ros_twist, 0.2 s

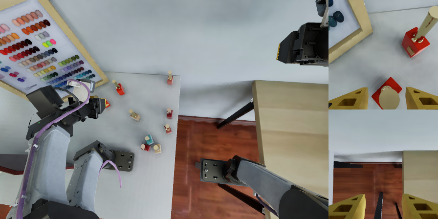R 282 -274 311, 48 1 -88, 2 -100 -1, 33. L 219 295 79, 69 -9 -72, -12 -99 0, 34. Camera 29 -21 606, 31 9 -95, 10 -99 -6

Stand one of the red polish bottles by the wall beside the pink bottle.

right_twist: {linear: {x: 0.000, y: 0.000, z: 0.000}, angular: {x: 0.00, y: 0.00, z: 0.00}}
right_gripper: {position: 0.034}
left_twist: {linear: {x: 0.003, y: 0.001, z: 0.000}, angular: {x: 0.00, y: 0.00, z: 0.00}}
left_gripper: {position: 0.034}
